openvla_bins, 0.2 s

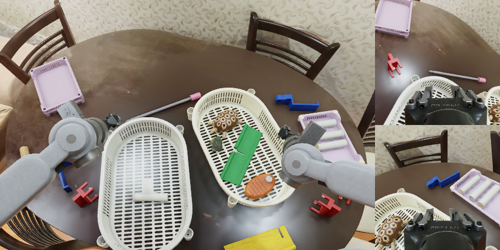R 341 17 970, 24 -25 94, 84 53 -8, 33. L -232 -9 922, 4 -15 99, 84 -54 -12, 39. Camera 1026, 0 -53 -85

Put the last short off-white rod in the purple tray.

90 135 112 129 108 82 82 128 128 128 128 128 128 99
